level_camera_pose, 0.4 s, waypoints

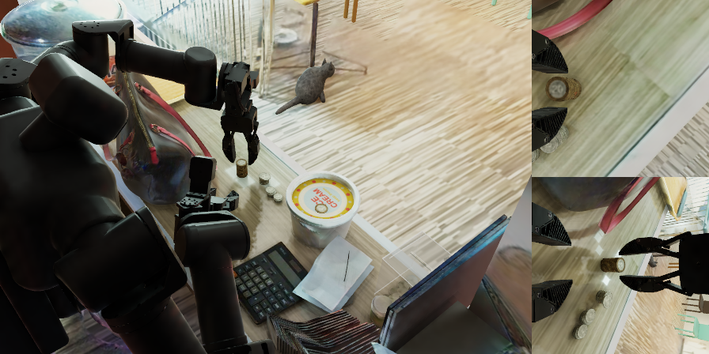R -111 867 876, 19 50 84, 97 0 -22, 39. L -70 877 1027, 1 100 0, 98 -1 -21, 38. Camera 936, 0 68 74, 100 1 0
R472717469519550584597500478039 L483719507501600500598499479038

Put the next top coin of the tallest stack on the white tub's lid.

R472717469519550585597500478040 L482720507500600500598500479039
